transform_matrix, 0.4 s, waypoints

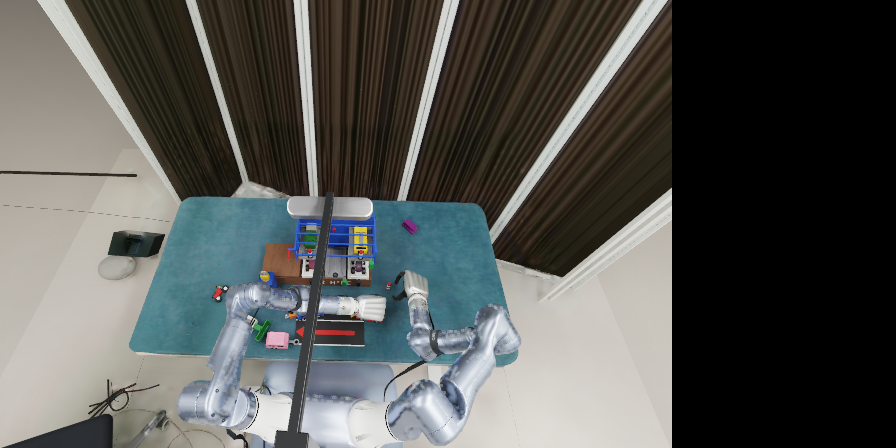R 425 -219 126, 16 73 -67, 98 -21 1, 45, tips -24 92 114, -39 129 134, -34 77 77, -48 82 64, -65 80 58. L 369 -131 56, 27 4 -96, -9 -99 -7, 67, tips -4 86 130, 11 141 149, 13 82 72, 32 78 72, 49 80 66. Camera -93 -35 1273, 56 3 -82, 5 -100 0
right matrix: 0.134 0.978 0.157 0.425 0.655 -0.206 0.727 -0.219 0.744 0.005 -0.668 0.126; gripper: 0.045; thumb: -0.024 0.092 0.114; index: -0.039 0.129 0.134; middle: -0.034 0.077 0.077; ring: -0.048 0.082 0.064; little: -0.065 0.080 0.058
left matrix: 0.957 -0.091 0.275 0.369 -0.107 -0.993 0.042 -0.131 0.269 -0.070 -0.961 0.056; gripper: 0.067; thumb: -0.004 0.086 0.130; index: 0.011 0.141 0.149; middle: 0.013 0.082 0.072; ring: 0.032 0.078 0.072; little: 0.049 0.080 0.066

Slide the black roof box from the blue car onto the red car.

right matrix: 0.129 0.981 0.148 0.425 0.655 -0.196 0.730 -0.219 0.745 0.003 -0.667 0.126; gripper: 0.051; thumb: -0.024 0.093 0.113; index: -0.039 0.128 0.134
left matrix: 0.957 -0.086 0.277 0.372 -0.098 -0.995 0.029 -0.135 0.273 -0.055 -0.961 0.082; gripper: 0.055
